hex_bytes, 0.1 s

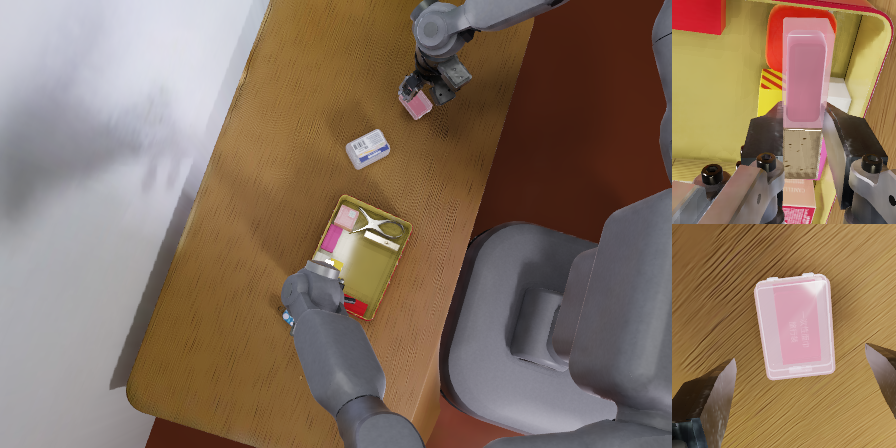R 191 1367 532, 0 100 0, -81 0 -59, 68. L -24 1358 111, 5 98 18, -95 -1 31, 19. Camera 1448, 0 99 17, 100 0 0

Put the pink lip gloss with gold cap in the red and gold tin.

8008008008008008003967F079181881D7FC848EAB
